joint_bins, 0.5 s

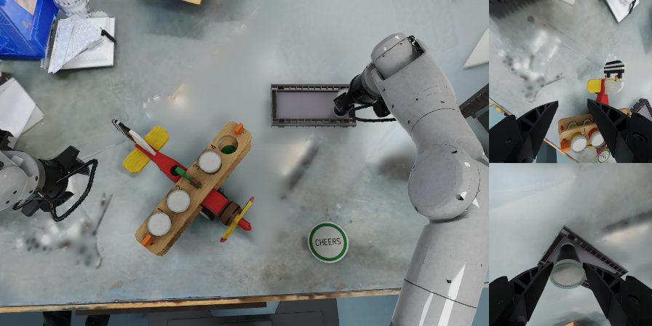R joints 16 -67 -68 -45 -74 -39 -39, 615 -282 119, 22 14 -97, -53 85 0, 52. L joints 95 45 -82 -112 157 23 43, 380 339 237, 24 -11 -96, 74 -62 26, 59. Camera 120 6 1026, 34 -2 -94, -5 -100 0

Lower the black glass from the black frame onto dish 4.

141 128 126 123 125 122 122 31 128 128 128 128 128 128 128 169
